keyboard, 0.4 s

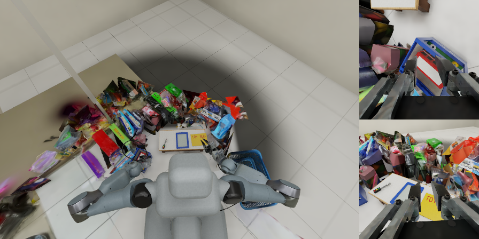R 173 1282 495, -49 37 79, 85 0 53, 20. L -290 1426 390, 5 87 49, 19 47 -86, 31. Camera 1647, 0 88 47, 100 1 0

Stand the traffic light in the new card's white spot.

L> d22 r2 w14 i9 q10 l10 x1
